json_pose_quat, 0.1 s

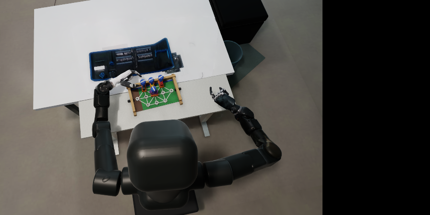R 443 -341 152, 91 18 -39, -5 95 32, 54, tips -34 80 169, -36 151 179, -33 94 115, -52 95 113, -70 99 108. L 536 98 124, -27 -90 -35, 95 -31 5, 50, tips 3 84 165, 5 153 179, 14 99 112, 32 102 111, 50 107 111. Camera 25 -5 1151, 31 -2 -95, -8 -100 -1
{"right": {"position": [0.443, -0.341, 0.152], "rotation": [0.533, 0.068, 0.830, 0.149], "gripper": 0.054, "thumb": [-0.034, 0.080, 0.169], "index": [-0.036, 0.151, 0.179], "middle": [-0.033, 0.094, 0.115], "ring": [-0.052, 0.095, 0.113], "little": [-0.070, 0.099, 0.108]}, "left": {"position": [0.536, 0.098, 0.124], "rotation": [0.353, 0.673, 0.469, -0.450], "gripper": 0.050, "thumb": [0.003, 0.084, 0.165], "index": [0.005, 0.153, 0.179], "middle": [0.014, 0.099, 0.112], "ring": [0.032, 0.102, 0.111], "little": [0.050, 0.107, 0.111]}}

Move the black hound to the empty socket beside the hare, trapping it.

{"right": {"position": [0.444, -0.341, 0.154], "rotation": [0.532, 0.069, 0.831, 0.148], "gripper": 0.059, "index": [-0.036, 0.151, 0.180]}, "left": {"position": [0.536, 0.098, 0.125], "rotation": [0.353, 0.672, 0.469, -0.453], "gripper": 0.057}}
